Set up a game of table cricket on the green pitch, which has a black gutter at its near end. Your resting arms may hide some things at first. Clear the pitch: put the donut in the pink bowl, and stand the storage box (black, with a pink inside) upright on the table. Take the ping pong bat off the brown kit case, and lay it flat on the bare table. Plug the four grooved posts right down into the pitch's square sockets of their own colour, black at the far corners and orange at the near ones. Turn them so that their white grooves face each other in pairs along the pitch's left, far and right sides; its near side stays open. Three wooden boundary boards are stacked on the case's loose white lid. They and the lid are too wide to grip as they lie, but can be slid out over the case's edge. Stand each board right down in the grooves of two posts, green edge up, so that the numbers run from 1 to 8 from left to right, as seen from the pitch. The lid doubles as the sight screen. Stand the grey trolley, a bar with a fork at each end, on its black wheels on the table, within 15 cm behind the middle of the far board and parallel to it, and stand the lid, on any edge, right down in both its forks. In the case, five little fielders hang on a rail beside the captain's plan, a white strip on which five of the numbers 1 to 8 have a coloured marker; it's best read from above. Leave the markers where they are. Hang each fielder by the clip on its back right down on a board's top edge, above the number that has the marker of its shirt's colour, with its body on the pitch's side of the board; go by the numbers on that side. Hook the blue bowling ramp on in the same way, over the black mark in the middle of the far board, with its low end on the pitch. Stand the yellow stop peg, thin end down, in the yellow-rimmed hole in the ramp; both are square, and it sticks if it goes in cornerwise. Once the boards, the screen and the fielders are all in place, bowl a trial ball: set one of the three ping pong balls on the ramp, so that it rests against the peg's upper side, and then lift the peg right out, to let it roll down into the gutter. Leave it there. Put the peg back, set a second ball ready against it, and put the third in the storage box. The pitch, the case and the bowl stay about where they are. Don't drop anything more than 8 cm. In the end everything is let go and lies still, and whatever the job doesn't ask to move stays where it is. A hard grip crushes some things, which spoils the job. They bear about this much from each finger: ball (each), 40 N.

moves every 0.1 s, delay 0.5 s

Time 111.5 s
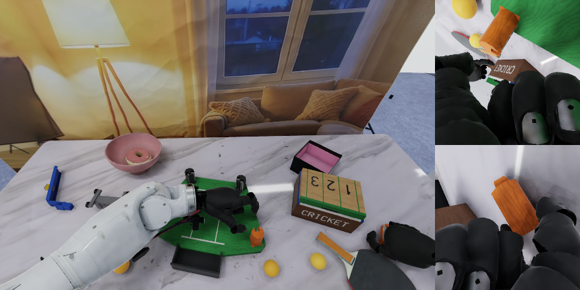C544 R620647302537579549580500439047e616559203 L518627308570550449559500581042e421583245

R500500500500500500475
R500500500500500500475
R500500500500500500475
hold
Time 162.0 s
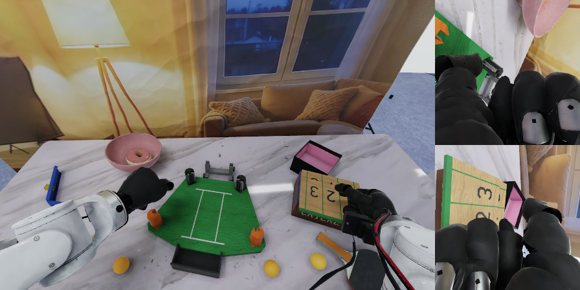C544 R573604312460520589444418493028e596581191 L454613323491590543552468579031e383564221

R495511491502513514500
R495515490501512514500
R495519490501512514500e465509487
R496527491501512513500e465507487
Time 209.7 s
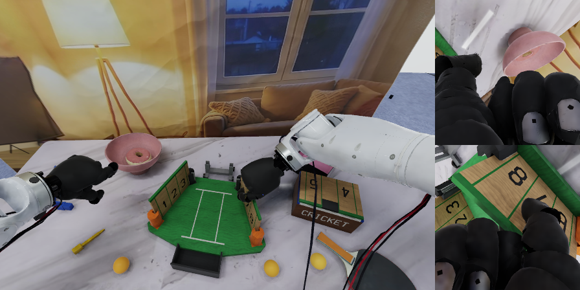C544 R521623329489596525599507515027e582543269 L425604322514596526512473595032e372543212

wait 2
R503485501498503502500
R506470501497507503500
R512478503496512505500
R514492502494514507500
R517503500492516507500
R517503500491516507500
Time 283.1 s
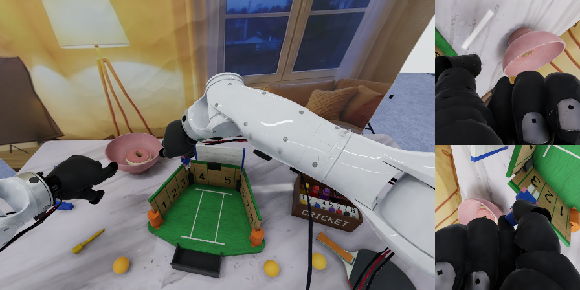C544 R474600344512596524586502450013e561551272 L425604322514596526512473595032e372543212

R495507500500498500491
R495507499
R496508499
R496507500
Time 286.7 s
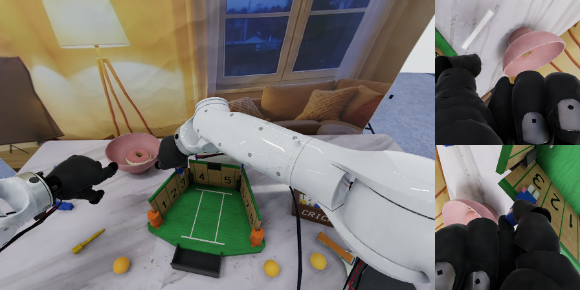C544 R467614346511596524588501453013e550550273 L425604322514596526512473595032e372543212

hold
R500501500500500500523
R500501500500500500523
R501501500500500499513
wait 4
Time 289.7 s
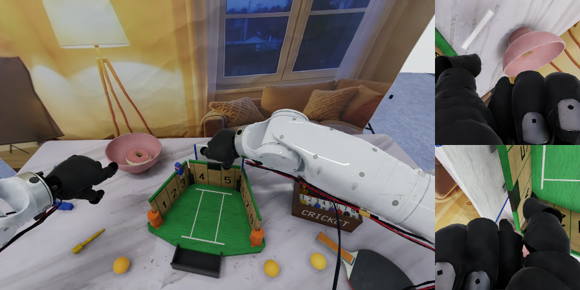C544 R505608345496599514550514414029e588559259 L425604322514596526512473595032e372543212

R532505497498513507500
R531506498498512505500
R529506498498511505500
R532506498498513506500
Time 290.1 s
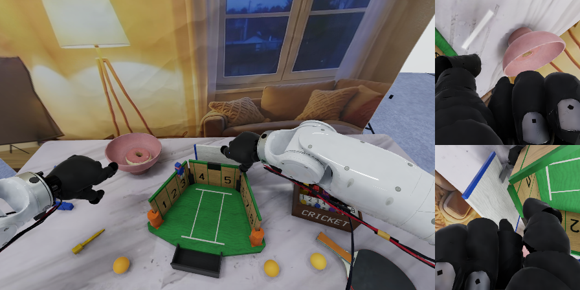C544 R517609344492599513534515407029e596560252 L425604322514596526512473595032e372543212

R531506498499511505500
R530507498499511505500
R533508498498513506500
R530508498498511505500
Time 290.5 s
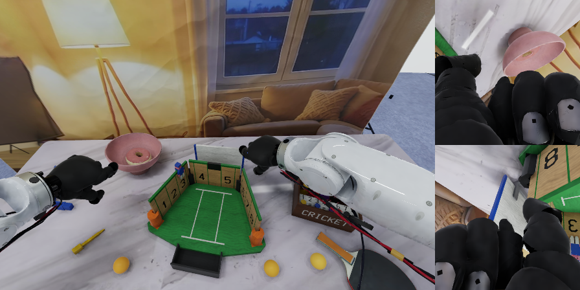C544 R528611343485598512516514402029e602561245 L425604322514596526512473595032e372543212

R530508498498511505500
R533509498498514506500
R532509498499512505500
R531510498499511505500
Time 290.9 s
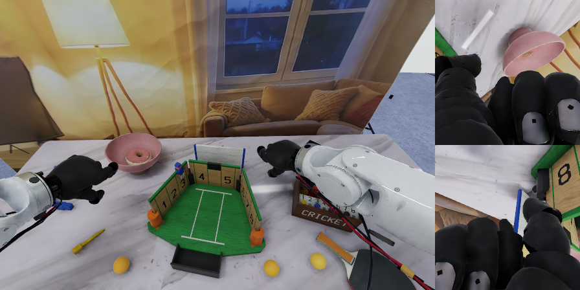C544 R541614343479597512498512401029e606561239 L425604322514596526512473595032e372543212

R532511499498512505500
R531510499498512504500
R519505499499507503500
R514507499500504502500
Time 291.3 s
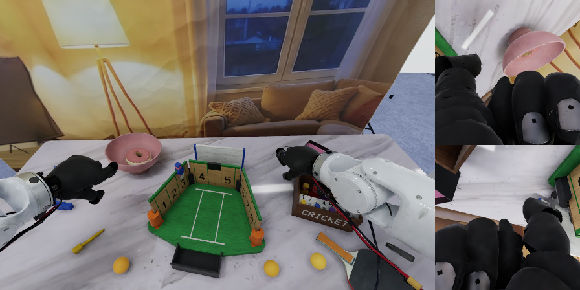C544 R553618342474595514481509402029e609561233 L425604322514596526512473595032e372543212

R513510500500504502500
R513511499499505501500
R509508500500504501500
R506506500500503502500
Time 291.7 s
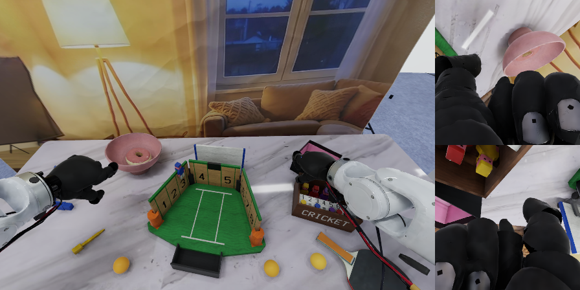C544 R563621341470594516466505406029e610561230 L425604322514596526512473595032e372543212

R506506500
R506505500500502501500
R506505500500503501500
R506505500
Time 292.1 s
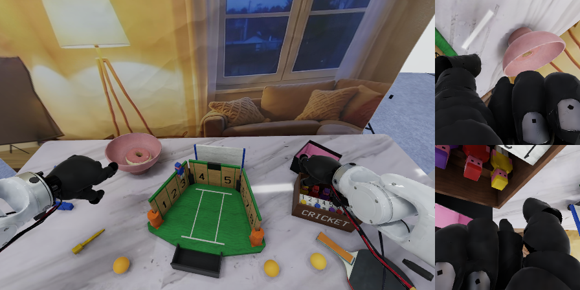C544 R567625341469594517462504408029e611561229 L425604322514596526512473595032e372543212

R504503500
R502501501
hold
hold
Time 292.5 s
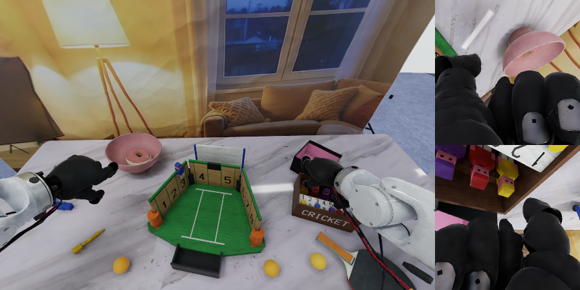C544 R569628341468593518459503409029e610562228 L425604322514596526512473595032e372543212

hold
hold
hold
hold
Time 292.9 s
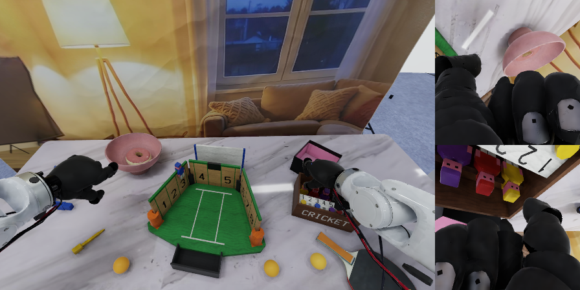C544 R570629341468593517458503409029e610563228 L425604322514596526512473595032e372543212

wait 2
R500503499500501501489
R500506500500501501489
R500508499
R500508500
R500507499
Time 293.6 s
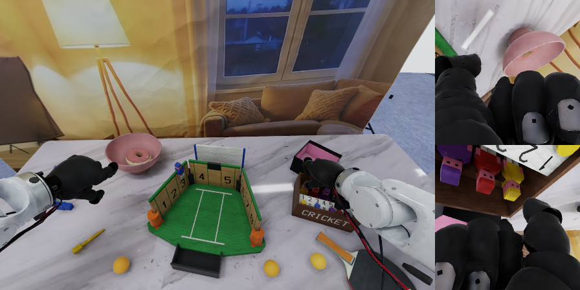C544 R570628341468593518458503409029e610563228 L425604322514596526512473595032e372543212

R500508499
R500509499499500500500
R500509499
R500509499
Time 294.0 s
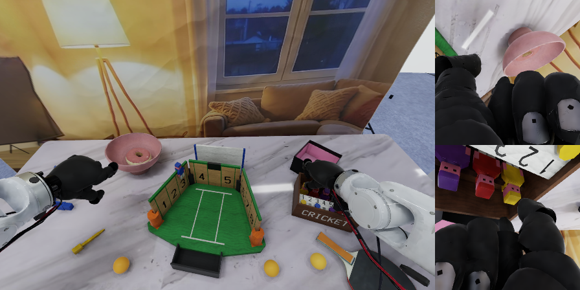C544 R570630341467592519457503410020e609564228 L425604322514596526512473595032e372543212

R500507499
R500505498
R500503499
R500502499
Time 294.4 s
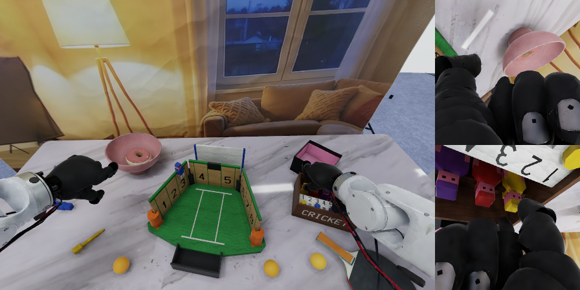C544 R570633341467592518457502410020e608565229 L425604322514596526512473595032e372543212

hold
hold
hold
hold
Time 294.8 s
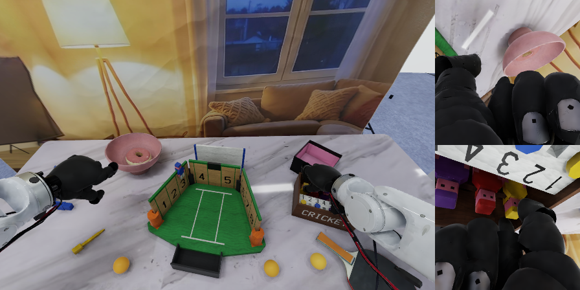C544 R570635341466592518456502410020e608566229 L425604322514596526512473595032e372543212

hold
R500500500500501500481
R500500500500501500481
R499500500500500501491
R499500500500500501491
R500500500499500500491
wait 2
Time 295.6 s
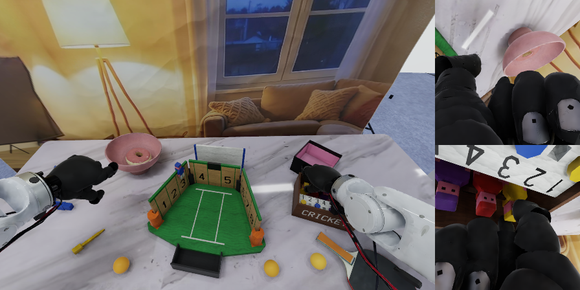C544 R570635341467593518456502410013e608566229 L425604322514596526512473595032e372543212

hold
hold
R500495500 L489497499498496496500
R500490501 L478493499496493493500
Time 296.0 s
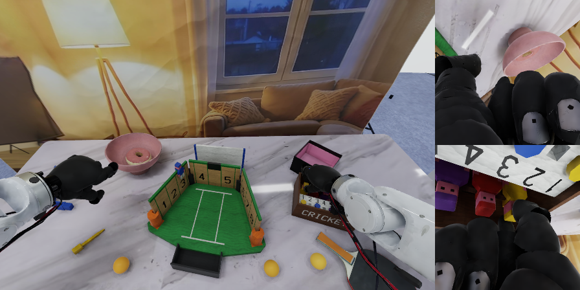C544 R570635341467593518456501410013e608566229 L425604322514596526512473595032e372543212

R500484501 L481495501498495497500
R500481502 L492499501
R501476501
R501472500
R502466501
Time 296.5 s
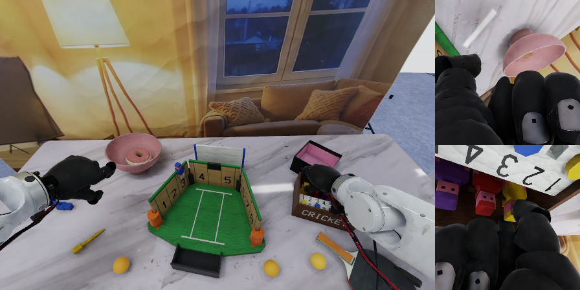C544 R570634341467593517456501410013e608565229 L421603322520595523505475597032e372541212

R501462502
R502459503
R501473503
R499473503
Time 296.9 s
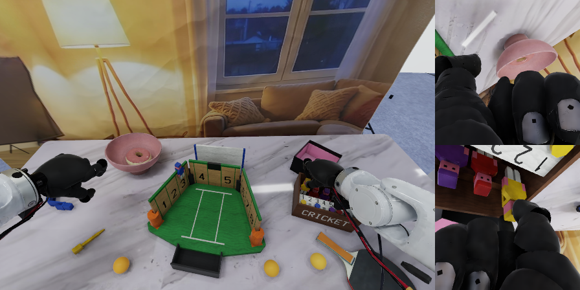C544 R570626341466593516456500410013e611561228 L420603322519595523504475597032e371538212

R497468500501499500491
R497459502
R500474502
R487483500501494500491
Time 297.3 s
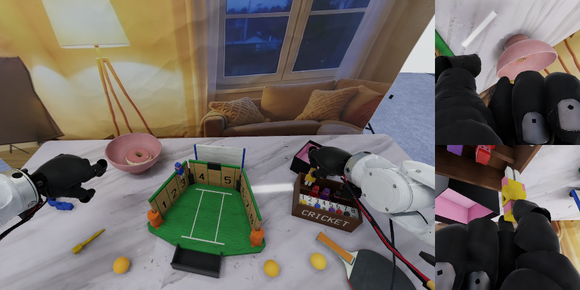C544 R570614341466593517456500410013e614557227 L419603322519595523504475597032e371538212

R475485496500490500491
R470482497501489500491
R467489496501489500491
R465496496501488500491
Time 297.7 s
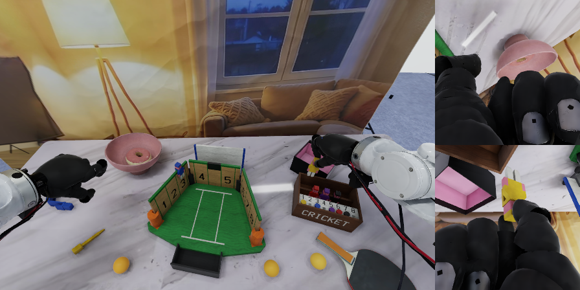C544 R568601341466592517457501410013e616553227 L419603322519595523504475597032e371538212

R463499495500487500491
R464499495500487500491
R465499496500488499491
R466500496500488499491
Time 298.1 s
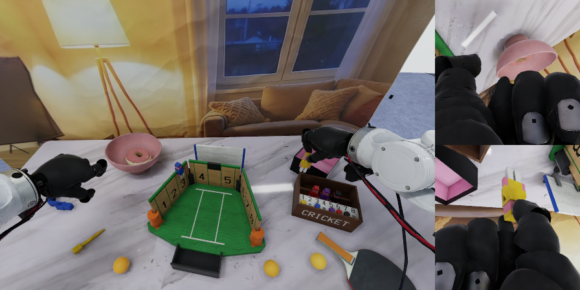C544 R557596339464592512471501404013e615553229 L419603322519595523504475597032e371538212

R465499496500488500491
R466499496500488500491
R465499496501487500491
R465499496501488500491
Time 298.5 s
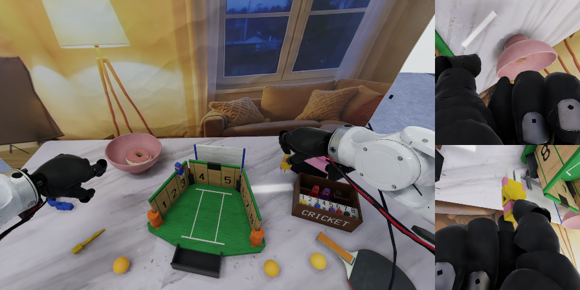C544 R544597337462592505488501401013e612555233 L419603322519595523504475597032e371538212

R465499496500488500491
R465499496500488500491
R465499496500488500491
R465500496500488500491
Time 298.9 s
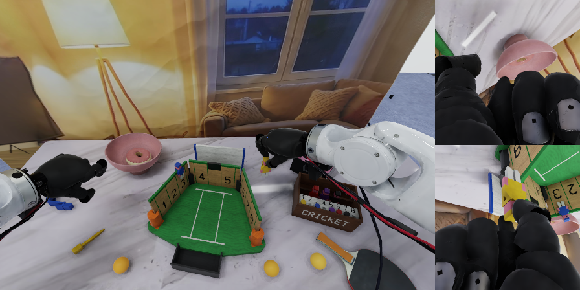C544 R527596335462593497508501400013e607558240 L419603322519595523504475597032e371538212

R465499497500488500491
R465499496500488500491
R465499496501487500491
R465500496501487499491
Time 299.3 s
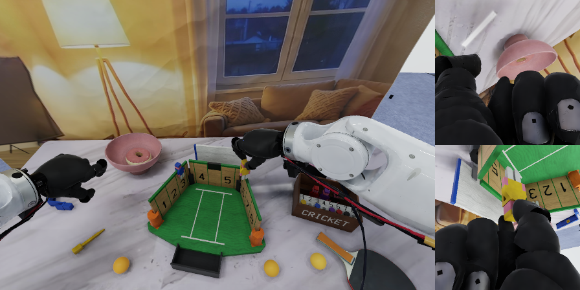C544 R512596332463592490526500403013e600560247 L419603322519595523504475597032e371538212

R466500497500488499491
R465499497500488500491
R465500497500488500491
R465500496500488500491
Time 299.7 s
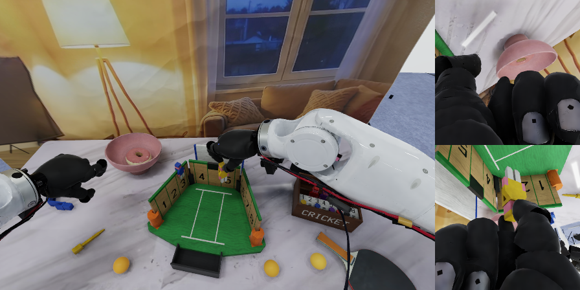C544 R497596330465592483544500410013e592561254 L419603322519595523504475597032e371538212

R465500496500488500491
R465499497500488500491
R465499497500488500491
R465499497500489499491
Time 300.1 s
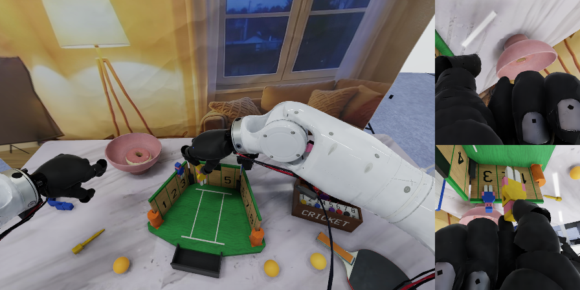C544 R483596328469592477560500420013e581561261 L419603322519595523504475597032e371538212

R468500497500490499491
R479499499500493500491
R491509502
R498516504
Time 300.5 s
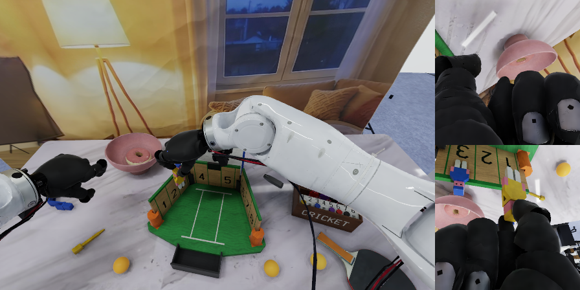C544 R468596325474592472573500432013e568559267 L419603322519595523504475597032e371538212

R499518501
R498515501
R498512501
R499510500
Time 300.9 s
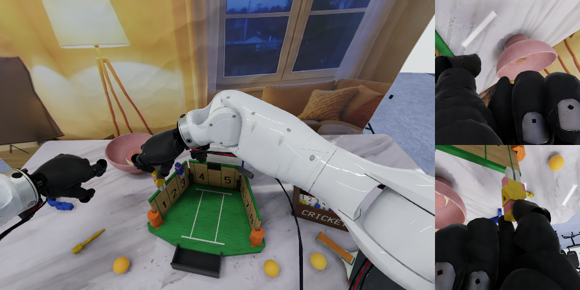C544 R459597325477592469580500440013e557556270 L419603322519595523504475597032e371538212

R500509500
R499508500
R499508501
R499508501
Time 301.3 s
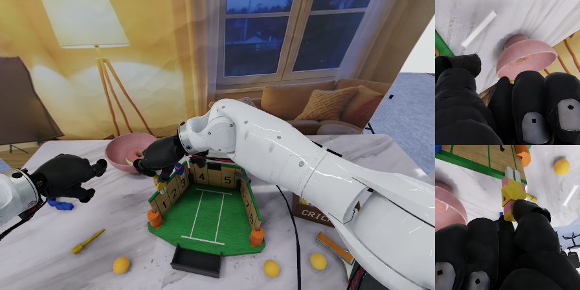C544 R458603325477592469580500440013e555558270 L419603322519595523504475597032e371538212

R500506500
R501503500e502496502
R501501500e502496502
R503501503
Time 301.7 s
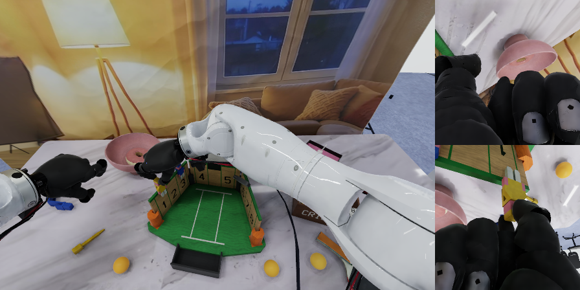C544 R457606325477592469580500440013e553558270 L419603322519595523504475597032e371538212

R502500502
R502500502
hold
hold
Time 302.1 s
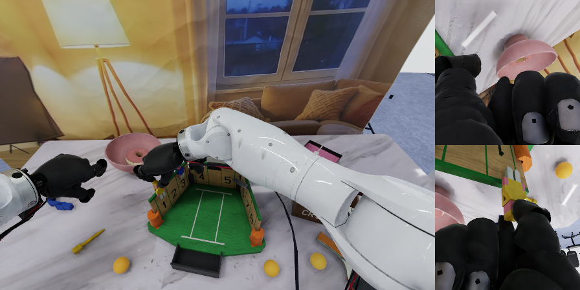C544 R457607325477592469580500440013e553558270 L419603322519595523504475597032e371538212

hold
hold
hold
R497501501501500500491
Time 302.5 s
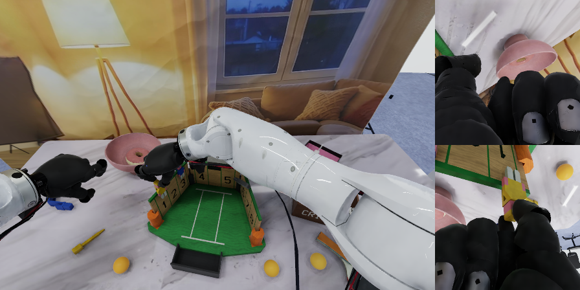C544 R457607325477592469580500440013e553558270 L419603322519595523504475597032e371538212

R495503502502500501491
R493503502
R493503501
R495502500
R497500500
hold
R498500499
R498500498
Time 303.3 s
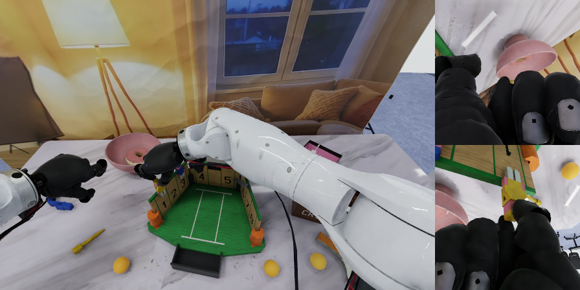C544 R456608327476593471580501440013e551557270 L419603322519595523504475597032e371538212

R499500498
hold
hold
hold
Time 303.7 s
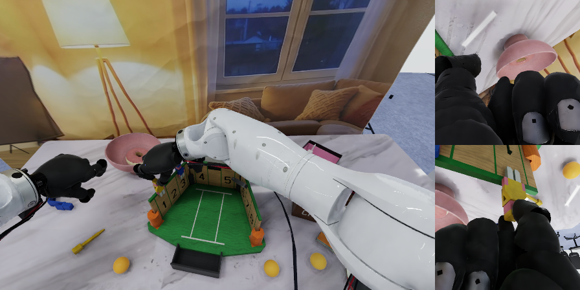C544 R455608327476593471580501440013e550557270 L419603322519595523504475597032e371538212

R500504500501500501491
R500507500
R501508499
R501508499
R499507499
R499507499
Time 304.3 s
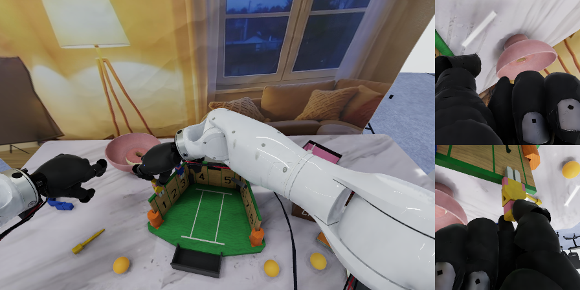C544 R455608327475593472580503440013e550557270 L419603322519595523504475597032e371538212

R499506500
R500507500
R500507499
R500504499e499496502
